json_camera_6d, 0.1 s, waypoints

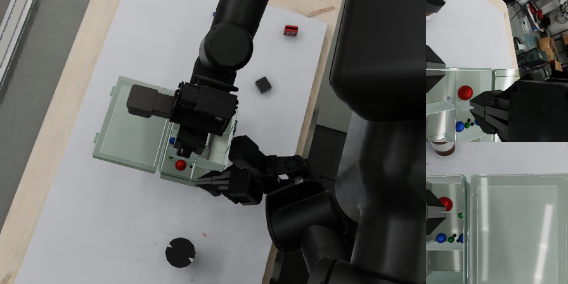R -60 18 1008, -23 42 88, 19 -87 46, 0. L -15 86 1013, -84 11 54, 19 -86 47, 1. Camera 1103, 0 -23 -97
{"right": {"position": [-0.060, 0.018, 1.008], "rotation": [-0.955, -0.271, -0.124, 0.186, -0.866, 0.464], "gripper": 0.000}, "left": {"position": [-0.015, 0.086, 1.013], "rotation": [-0.517, -0.494, -0.699, 0.187, -0.862, 0.471], "gripper": 0.001}}

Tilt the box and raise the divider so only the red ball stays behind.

{"right": {"position": [-0.049, 0.016, 1.003], "rotation": [-0.931, -0.308, -0.197, 0.189, -0.866, 0.463], "gripper": 0.000}, "left": {"position": [-0.009, 0.086, 1.012], "rotation": [-0.434, -0.505, -0.746, 0.193, -0.861, 0.470], "gripper": 0.000}}
